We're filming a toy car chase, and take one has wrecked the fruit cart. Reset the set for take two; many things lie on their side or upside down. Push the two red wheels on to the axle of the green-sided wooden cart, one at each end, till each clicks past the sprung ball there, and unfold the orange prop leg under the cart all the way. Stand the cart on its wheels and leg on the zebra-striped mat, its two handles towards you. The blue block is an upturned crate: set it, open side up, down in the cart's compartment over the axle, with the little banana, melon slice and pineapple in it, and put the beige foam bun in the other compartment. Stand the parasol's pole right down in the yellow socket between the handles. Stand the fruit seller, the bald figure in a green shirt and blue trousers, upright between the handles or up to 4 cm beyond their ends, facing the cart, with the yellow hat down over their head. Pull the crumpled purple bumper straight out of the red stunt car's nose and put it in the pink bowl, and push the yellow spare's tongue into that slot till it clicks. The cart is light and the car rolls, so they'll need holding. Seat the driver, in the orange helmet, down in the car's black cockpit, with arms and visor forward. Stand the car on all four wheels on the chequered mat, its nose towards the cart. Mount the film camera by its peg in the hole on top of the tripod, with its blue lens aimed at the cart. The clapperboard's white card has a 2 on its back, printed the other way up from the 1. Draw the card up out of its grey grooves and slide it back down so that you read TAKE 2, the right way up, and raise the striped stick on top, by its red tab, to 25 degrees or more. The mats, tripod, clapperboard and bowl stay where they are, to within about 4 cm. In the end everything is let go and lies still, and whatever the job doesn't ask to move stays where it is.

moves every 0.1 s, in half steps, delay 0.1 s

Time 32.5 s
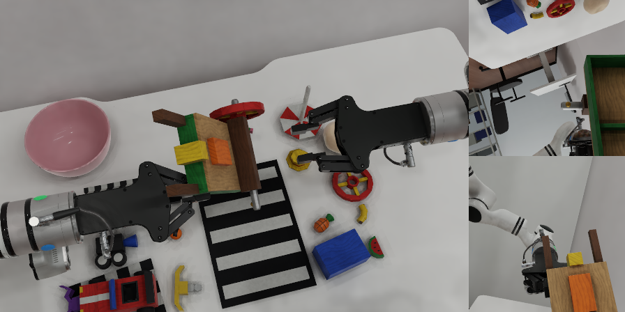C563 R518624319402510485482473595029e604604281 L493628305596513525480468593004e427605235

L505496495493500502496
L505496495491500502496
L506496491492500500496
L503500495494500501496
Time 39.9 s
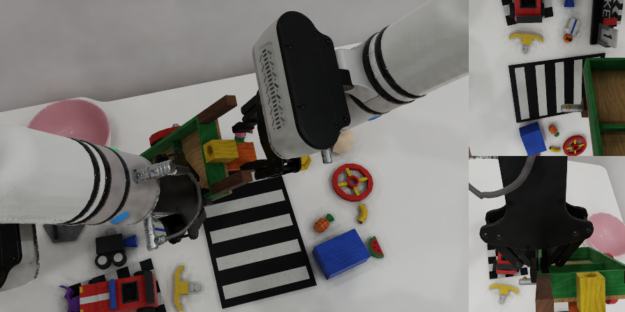C563 R503619315450585514481474595041e593569304 L492623301536588530481475595004e416563252

L505494505
L503496505
L501498502
hold
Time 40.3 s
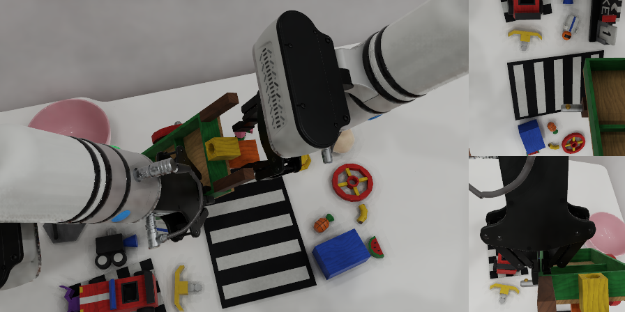C563 R503619315450586514481474595042e593568304 L492622301537588531481475595004e416563252

hold
R513480497
R524460494
R540442497
R550436496
R545448501
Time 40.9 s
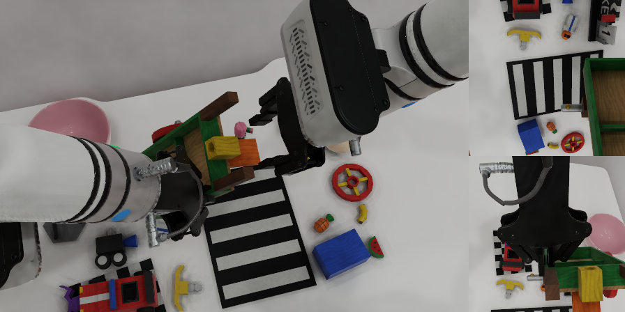C563 R509611313450586513480475595042e596564303 L492622301537588531481475595004e416563252

R536462503
R522482501
R507494504
hold
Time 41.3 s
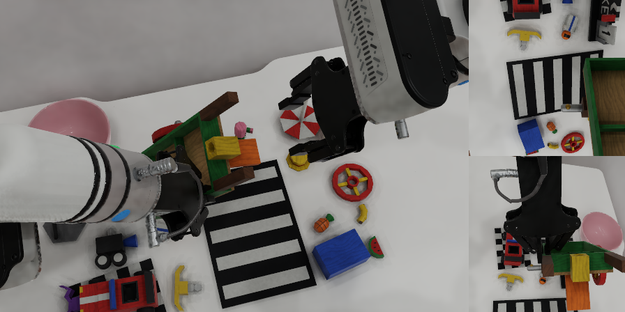C563 R514604313450586513481474595042e601560302 L492622301537588531481475595004e416563252

hold
hold
R514522510497506497490
R527544517493512494490
R535560519491516494493
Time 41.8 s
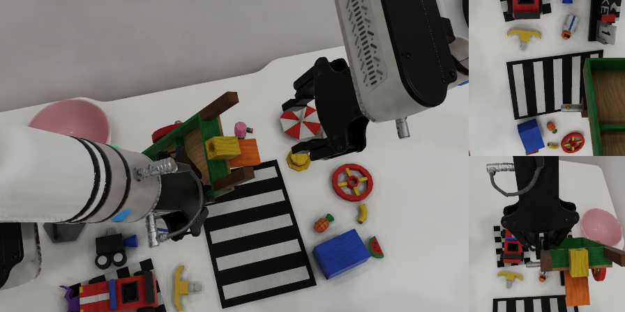C563 R516607314452587514483475595036e602561302 L492622301537588531481475595004e416563252

R535562519491516494500
R535566517489516493500
R520540509493510496500
R522540512493512496500
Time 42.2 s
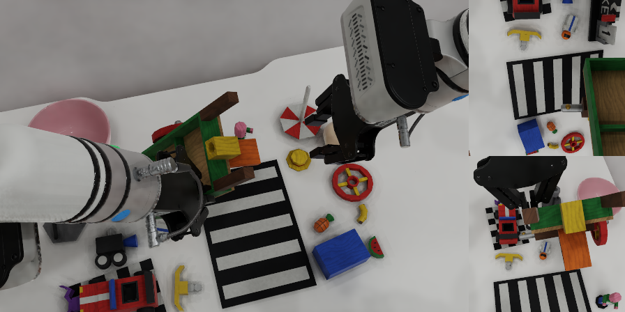C563 R523619317457589513492482598032e606567300 L492622301537588531481475595004e416563252

R529552517493514496500
R536566519491518494500
R524544512493512494500
R522542512493512494500
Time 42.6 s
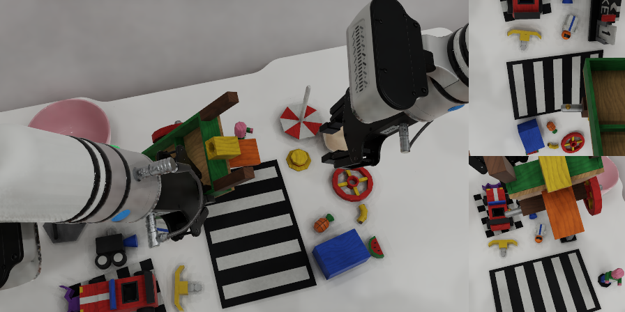C563 R529629321462592512502487599032e609572297 L492622301537588531481475595004e416563252

R529554517493514494500
R537566517491518494500
R524544510493512496500
R524542512495512497500e508508494
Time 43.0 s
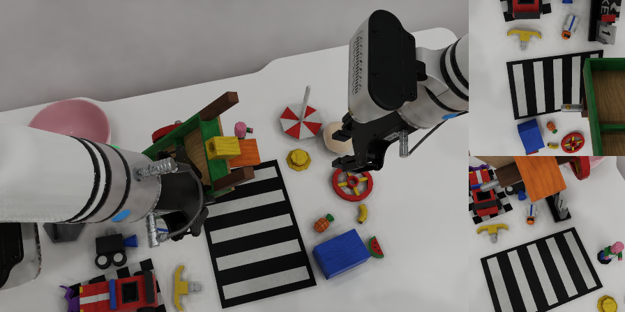C563 R534638324466593512510491599032e610575296 L492622301537588531481475595004e416563252

R529554517495514495500e506510493
R540566520492518492500
R524544512493512494500
R524542512495512495500
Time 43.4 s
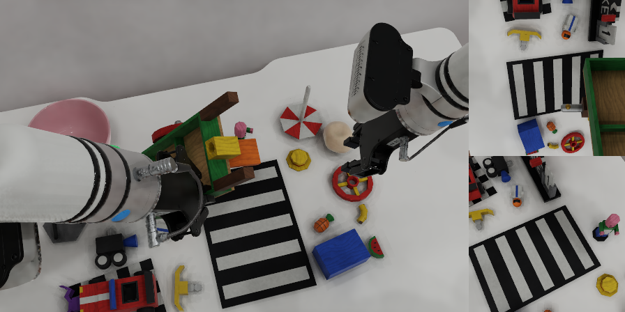C563 R540648327471595511519495598032e611578294 L492622301537588531481475595004e416563252

R529552517495516495500
R539566518494518492500
R524544510495512495500
R524544510495512495500
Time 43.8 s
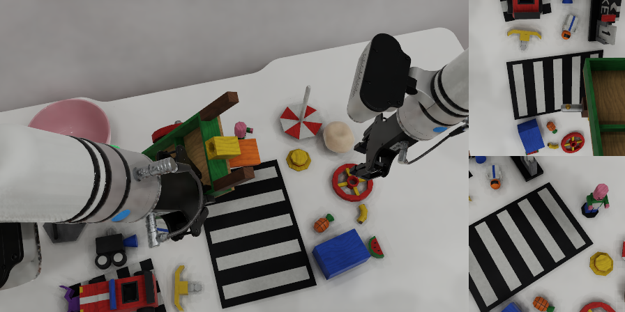C563 R546658330476597510528497596032e610582293 L492622301537588531481475595004e416563252

R529554517495516495500
R537566517494518492500
R524544512497512495500
R520538509497510495500
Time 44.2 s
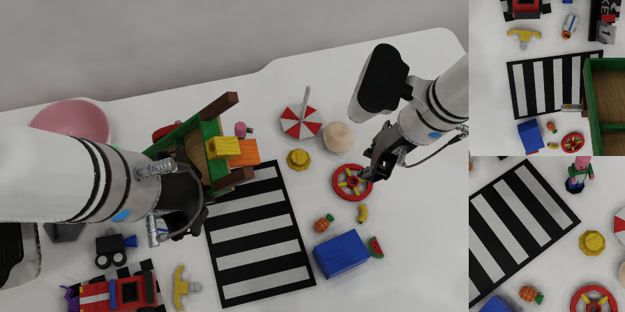C563 R551668334481598510538498593032e608585293 L492622301537588531481475595004e416563252

R522542512497512495500
R524542512497512495500
R518534511497510497500
R515528508499508498500
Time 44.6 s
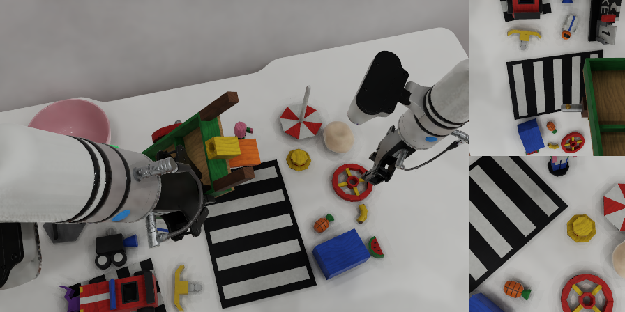C563 R555676336484598509545499589032e607588292 L492622301537588531481475595004e416563252

R511522505499506498500
R510518502
R509516504499504498500
R507514504
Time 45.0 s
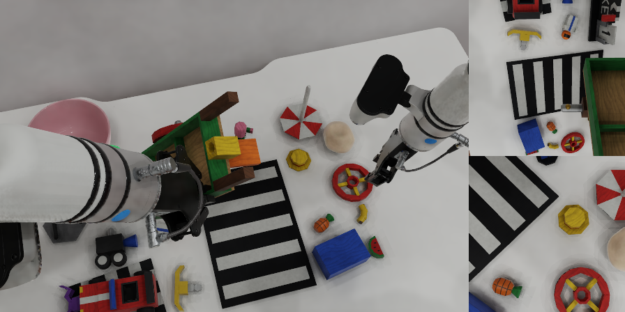C563 R558680337486599508548499588032e605589292 L492622301537588531481475595004e416563252

R505514503500504498500
R507514504500504498500
R506512501
R504506501
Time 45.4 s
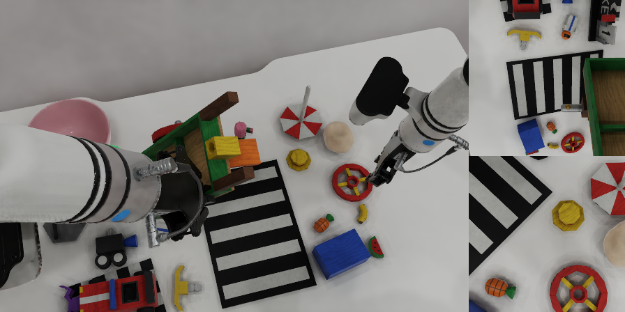C563 R559682338487599509550499586032e604590292 L492622301537588531481475595004e416563252

hold
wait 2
R491520504498502500500
R482538508
R477546509
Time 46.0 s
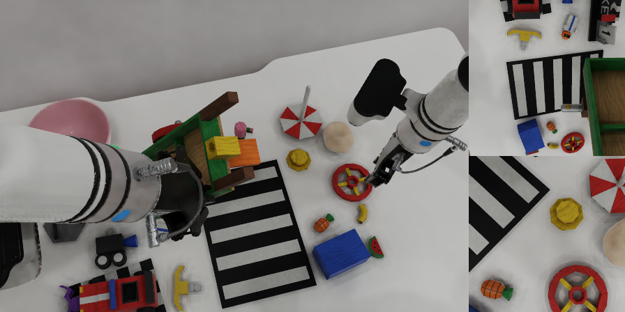C563 R558685339488599508551499586032e602591292 L492622301537588531481475595004e416563252

R479542509
R484534508499500498500
R488528505
R493524502
